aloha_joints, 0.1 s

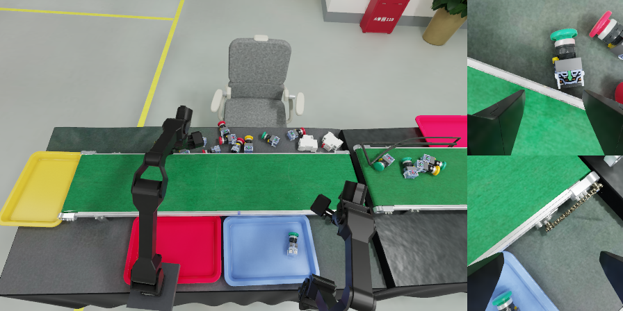R joints -14 62 47 -49 9 16, 236 -338 178, 37 -25 -90, -54 -84 1, 85. L joints -3 132 109 -51 -13 -27, 510 260 100, 28 21 -94, 43 -90 -7, 52. Camera -86 5 1001, 54 2 -84, 8 -100 2
[-0.054, 2.298, 1.902, -0.898, -0.223, -0.463, 0.61, -0.251, 1.088, 0.818, -0.864, 0.150, 0.286, 0.99]

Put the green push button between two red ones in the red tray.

[-0.062, 2.463, 2.186, -1.009, -0.243, -0.497, 0.60, -0.251, 1.088, 0.818, -0.864, 0.149, 0.286, 0.99]
